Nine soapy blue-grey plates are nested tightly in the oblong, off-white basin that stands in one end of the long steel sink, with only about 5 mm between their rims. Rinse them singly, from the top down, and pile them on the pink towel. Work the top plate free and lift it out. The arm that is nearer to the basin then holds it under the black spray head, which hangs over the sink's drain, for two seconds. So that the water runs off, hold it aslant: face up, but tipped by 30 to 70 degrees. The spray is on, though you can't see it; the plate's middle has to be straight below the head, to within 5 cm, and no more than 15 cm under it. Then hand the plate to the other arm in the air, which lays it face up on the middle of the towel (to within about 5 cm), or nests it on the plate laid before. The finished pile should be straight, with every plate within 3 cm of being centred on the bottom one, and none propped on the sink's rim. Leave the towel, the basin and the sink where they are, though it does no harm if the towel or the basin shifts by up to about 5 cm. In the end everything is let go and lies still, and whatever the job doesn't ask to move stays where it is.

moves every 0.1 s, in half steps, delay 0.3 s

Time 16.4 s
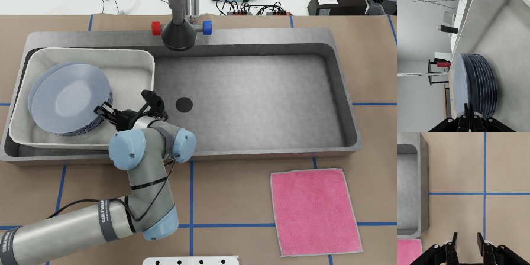C569 R669643329491600504599509495040 L429667334419536546531593483004

R255480493513544564500 L559388483494548494497
R255480493513544564500 L587394476490562490497
R257482493513544564500 L609400471485572489497
R257480493513546564500 L627410468481578485497
R256478495515546565500 L635414468479580485497
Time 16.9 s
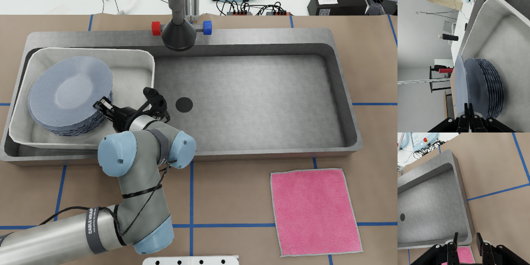C569 R632640330463591518588541475040 L434654333427538557529592476004

R256478495515546565500 L639416478475580485497
R254474495515546565500 L640414486471580485497
R254474497515544565500 L640412500465578487497
R256474497515544565500 L639410510459576488497
R268474496515542563500 L639410518456574490497
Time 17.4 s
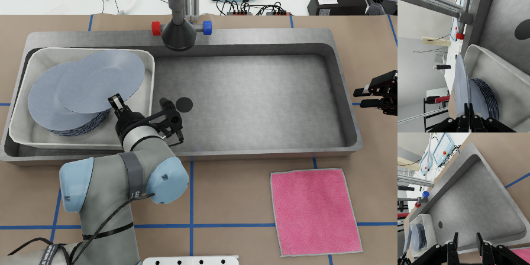C569 R596638330443574536563568461040 L454642329458551575522586455004

R282476495513540560500 L639406524456574490497
R322480496510534548500 L635408524456572492497
R360484494508528538500 L629412522458568492497
R408488494505518526500 L605426519466556493497
R444492494503510516500 L585440516474546493497
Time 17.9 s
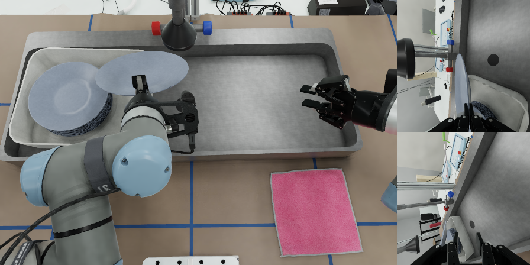C569 R561634330433550555529586457040 L474630330489569571504572431004

R470496497502506508500 L557458512484530495497
R484500499 L534472509492518496497
R492502498 L518482505496510498497
R496502498 L510488504
R498502498 L506492504
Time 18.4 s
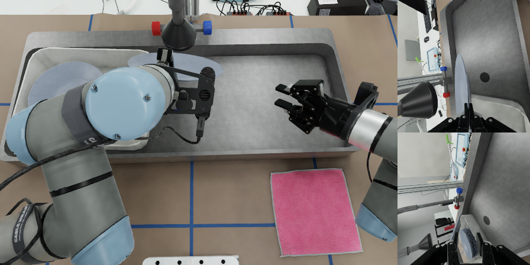C569 R550633330433542562516589458040 L487621332508580560488560421004

L504494504
L502494502
L502494502
L502494502
L502494502
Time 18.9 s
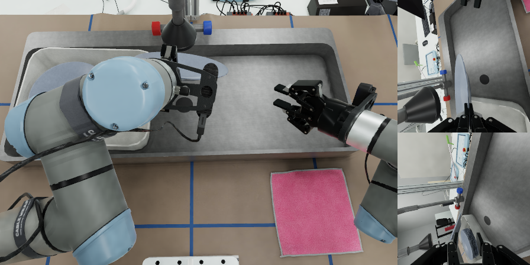C569 R550633330433541562516589458040 L489621333509580559486560421004

L502494502
L502494502
L500494502
L500496502
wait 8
L506506500502502498497
L512510499506504496497
L528520501514508491497
L542534500519512487497
L564548501529518481497
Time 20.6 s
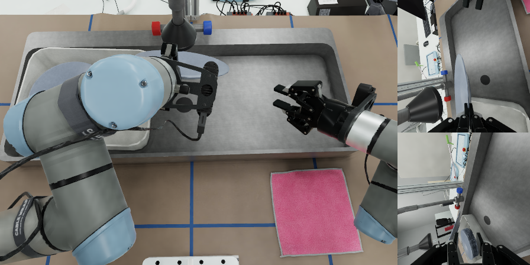C569 R550633330433541562516589458040 L489620333510580560487560421004

L578558501537524476497
L590564500543528474497
L596568498545528472497
R498502504 L590566496543526472497
R494502506 L582562496539524474497
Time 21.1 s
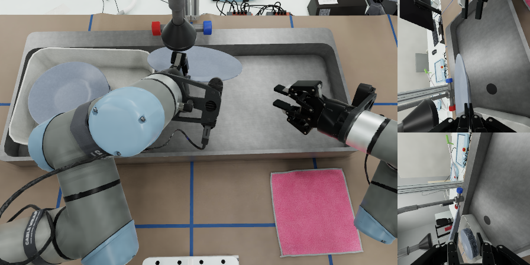C569 R550633330433541562516589458040 L498625334523569568486572432004

R483508517 L564550495531520481497
R471512527 L548540496523516485497
R462516540 L530528497516510491497
R454520550 L518518497510506494497
R458516548 L508512498506502498497
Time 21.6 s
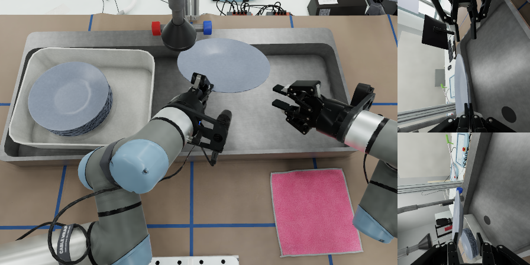C569 R548634330433542562516589457040 L511634334540550577489586450004

R464514542 L504508498
R475508529 L502506498
R485504521 L502504498
R493502512 L502504498
R498500508
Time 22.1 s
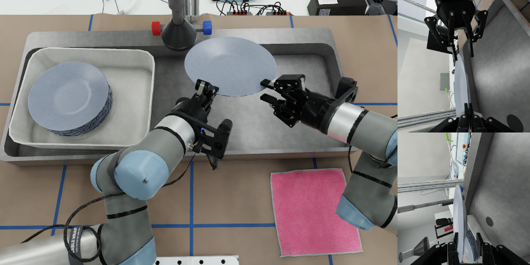C569 R542637336433542562516589457040 L512636333543546578490588454004

R500500506
R500498504
R500498504
R502498504
R502498504
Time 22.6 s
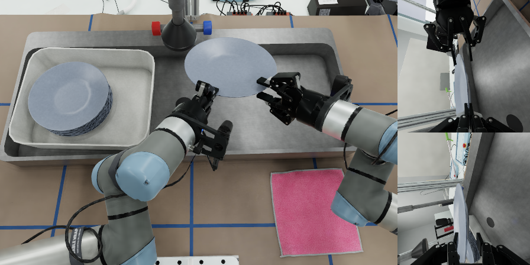C569 R541637338433542562516589457040 L513636333543546578490588454004

R502498504
R502498504
R502498504
R502498504
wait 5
R498500500498498502460
R498500500498498502460
R498500500498500502460
hold
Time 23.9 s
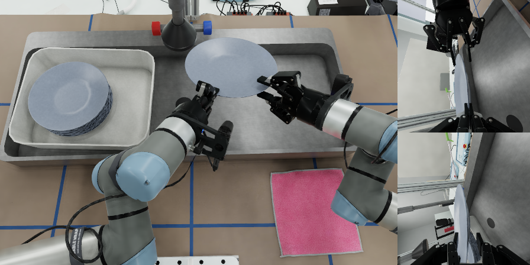C569 R541637338433542562516589457040 L513636333543546578490588454004

R500500498500500500469
R500500498500500500483
hold
hold
L500500500500500500514
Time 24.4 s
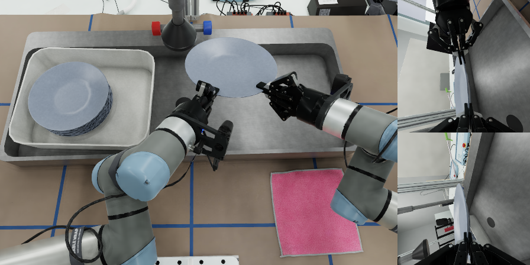C569 R541637338433542561516589457004 L513636333543546578490588454004

L500498498500500500514
L491492486500500500514
L483484473500500500514
R509502488502496500496 L456484458496494502506
R519506475502492500496 L432486447494486504500
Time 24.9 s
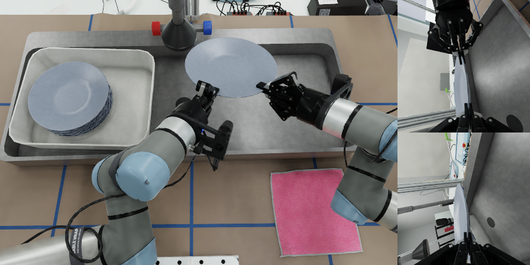C569 R541637338433542561516589457004 L513635333543546578490588454012

R550516444504484498496 L390504459490470506500
R576528415506476496496 L355522472486454511500
R605540385508468496496 L323544492483440515500
R626546362510460494496 L304560505481430517500
R640552350512456493496 L290568515479424519500
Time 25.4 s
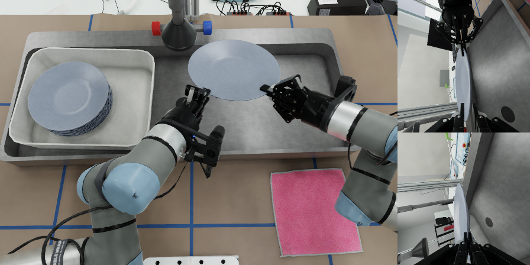C569 R546638334431542559518589459004 L503634328536548580492587451018

R649556341512454493496 L283572521479420519500
R655556337512454493496 L279568534477422513500
R657556335512454493496 L280566544474426509500
R657556335512454493496 L282560557468432501500
R659558335512454491496 L285556567466438493500
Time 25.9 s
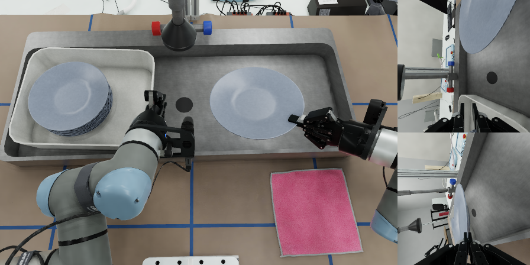C569 R565646314421541546529591469004 L473643330501559581506581441018

R657558335510454492496 L287550577461444488500
R657558335510454492496 L289548583461446484500
R649560339508460494496 L289548585461448480500
R641562342508466496496 L292548587461450480500
R624564354506478498496 L292546589461450478500
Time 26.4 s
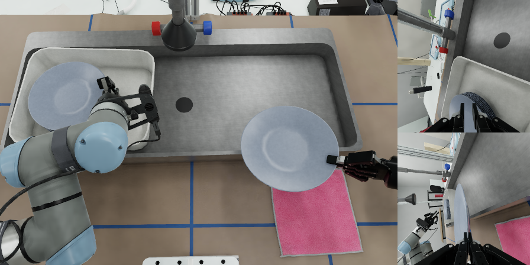C569 R589654289414542529538591482004 L441651340477572566528569434018

R610564365504486498496 L292546589459450478500
R585552394502492498496 L298548589461452478500
R566542417 L304548591461456478500
R544528446 L322552592465464477500
R527516467 L338556593467472477500
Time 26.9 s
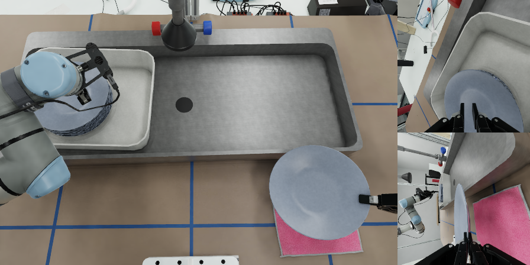C569 R608664267412543519542590491004 L410658354472586542552551432018

R515510481 L364556592471482477500
R508504490 L382556589475490479500
R506504494 L409546572481496483500
R504502496 L430538557485498487500
R502502496 L456526538492500490500
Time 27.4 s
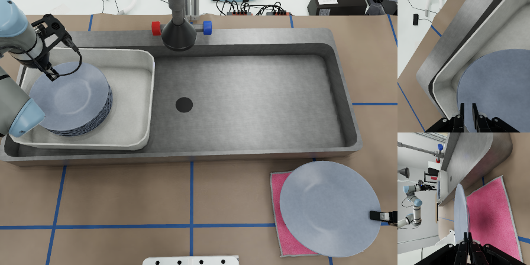C569 R613667261412543518543590492004 L385666368477595522568532434018

L473516523494500494500
L487508513
L494504506
L498502502
hold
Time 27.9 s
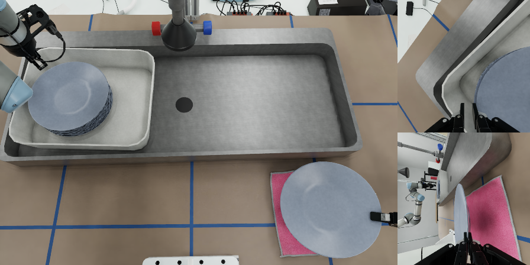C569 R613667261412544518543590492004 L377670375482597517570525433018

hold
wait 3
L498510502500500500482
L494516504500500500482
L494528506500500500482
L494540506
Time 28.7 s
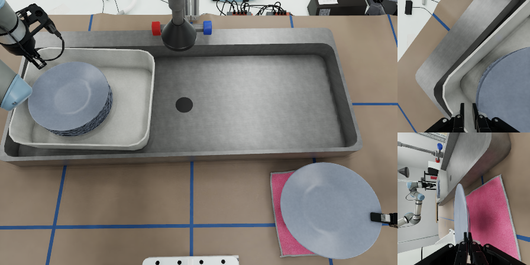C569 R613667260412544517543590491004 L377671376482597516570524433018

L500538502500500500493
L504532496
L513522487
L519516481
L525514475
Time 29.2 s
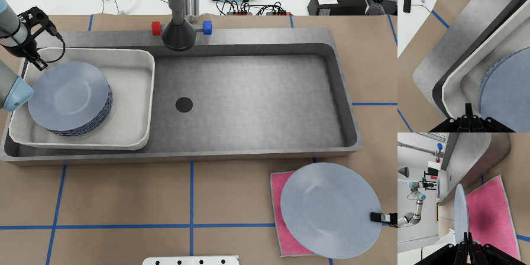C569 R613667260412544517543590491004 L376675376482597516570524433000

L529512469
L531512467
L534514464
L533514467
L531514467
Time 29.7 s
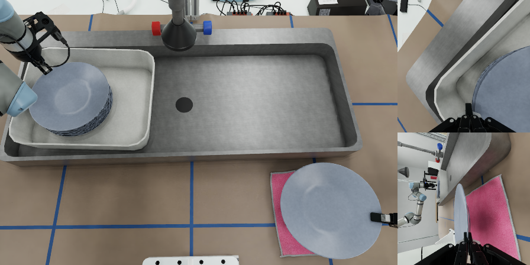C569 R613667260412544517543590491004 L379677374482597516570524433000

L523504473
L517494477
L523474473502500502500
L530458465504500504500
L554444446508498510500
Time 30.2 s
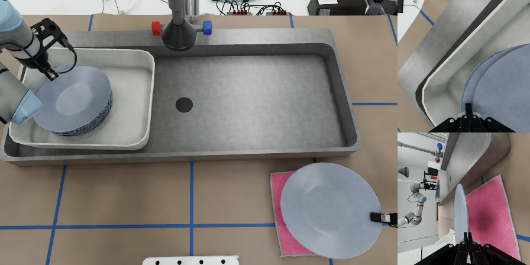C569 R613667260412544517543590491004 L383677370482597516570524433000

L573434429515498515500
L598442412523492529500
L618454403532488543500
L632466396538484552500
L642474394545480560500
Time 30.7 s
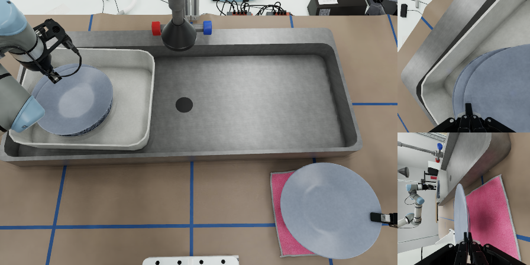C569 R613667260412544517543590491004 L391670363478595520569530435000

L650476393549480562500
L651478391551480564500
L655478391551480566500
L657478391551480566500
L638482404545482558500
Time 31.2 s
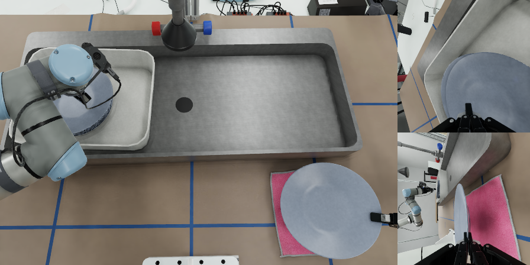C569 R613667260412544517543590491004 L411666348449578535562562452000

L621484417538486550500
L586488442526492535500
L554492464517496521500
L531494479509498512500
L516498489504500506500
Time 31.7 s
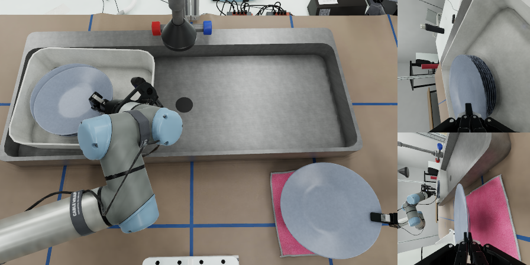C569 R613667260412544517543590491004 L431664334425550543543587474000

L508498494
L504500496
L504500496
L502500498
L502502498
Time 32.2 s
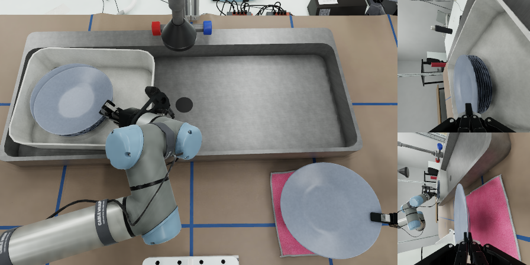C569 R613667260412544517543590491004 L434663332422544544538590478000

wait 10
R500508500 L500506500500500502524
R500516500 L500512498502500502524
R500536500 L498524500502500504524
R500554500 L498532500504500506524
R498570498 L490532504504500508512
R498578496 L482530509504500508500
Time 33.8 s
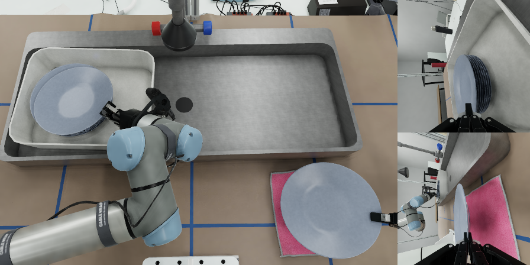C569 R614668261412544518543590491004 L434664331422543545537590478012

R498574496 L475524515504500510500
R498566496 L469520519504500510500
R496550496 L467516517504500508500
R496536496 L469512515504500506500
R496522496 L477508513
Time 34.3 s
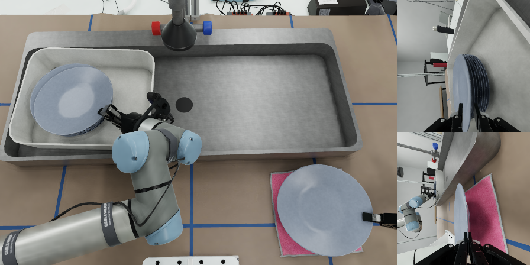C569 R614678261412544518543590491004 L433669332420539546534592480024

R498512496 L484504509
R498508496 L490502506
R498504496 L492500504
R498504496 L494500504
R496502496 L494500502
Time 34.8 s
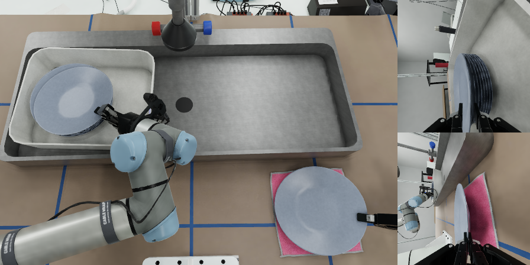C569 R614682261412544518543590491004 L429670334419537546532593482024

R496502496 L496500502
R496502496 L496500502
R496502496 L496500502
R496502496 L496500502
R498502496 L496498502
R498502498 L496498502
L496498502
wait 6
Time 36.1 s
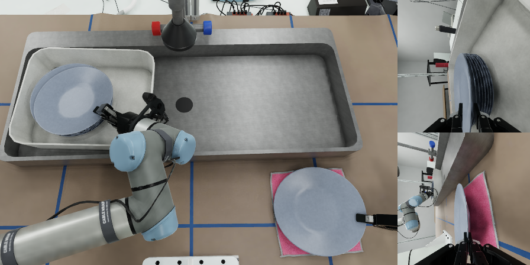C569 R613683260412543517543590491004 L429670334419536546532593482024

R502500500500500500528 L500500500500500500476
R500500500500500498528 L500500500500500500476
R500504500497500486528 L500500500500500500476
R500508500495500474528
R502516502490500456521 L500500500500500500488
R504520502487502440507
R506524502487502430500 L502488500
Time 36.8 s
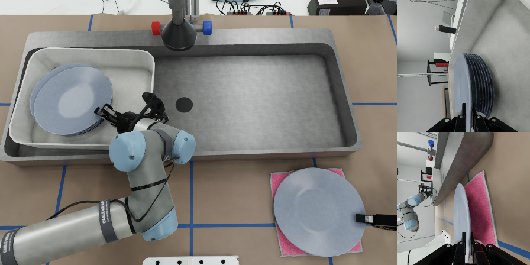C569 R613683260413546517545589491025 L429670334419536546531593482004

R510524502485502427500 L502476500
R522520499487502434500 L510446496500508500497
R532516497490500444500 L516420495500516500497
R550500492492500462500 L540398488496532498497
R564486489495500476500 L561386483494548494497
